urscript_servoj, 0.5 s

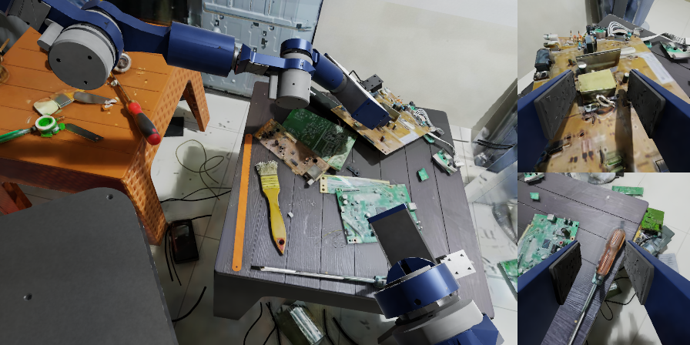R joints -71 117 91 -97 -24 79 5, 583 -153 106, 59 3 -81, -10 -99 -11, 43. L joints -135 -112 97 -29 36 31 -40, 768 179 47, 76 -9 -64, -4 -99 10, 50. Camera 272 -160 567, 29 47 -84, 90 -42 8
servoj([-1.2340, 2.0451, 1.5795, -1.6855, -0.4243, 1.3754, 0.0843]) # right
rq_move(129) # right
servoj([-2.3558, -1.9634, 1.6927, -0.5147, 0.6245, 0.5450, -0.6955]) # left
rq_move(106) # left

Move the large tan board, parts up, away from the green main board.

rq_move(131) # right
servoj([-1.9900, -1.9471, 1.7128, -1.2424, 0.3839, 0.7745, -0.1430]) # left
rq_move(176) # left
